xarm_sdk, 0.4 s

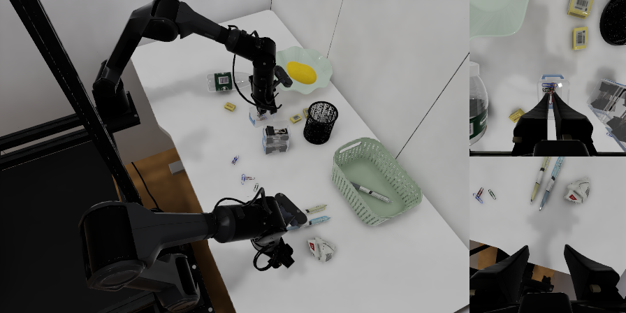R 206 -296 108, 14 10 -99, 31 -95 -5, 64. L 397 108 47, 4 1 -100, 1 -100 -1, 6. Camera 38 -514 883, 21 50 -84, 92 -40 -1
right.set_servo_cartesian([206.1, -296.3, 107.6, -177.1, -9.4, 17.5])
right.set_gripper_position(542)
left.set_servo_cartesian([396.7, 107.9, 46.8, -179.7, -2.1, 0.5])
left.set_gripper_position(53)

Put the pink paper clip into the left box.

right.set_servo_cartesian([205.9, -296.5, 107.7, -177.2, -9.4, 17.6])
right.set_gripper_position(545)
left.set_servo_cartesian([395.0, 102.4, 43.3, -180.9, -2.2, 1.0])
left.set_gripper_position(181)
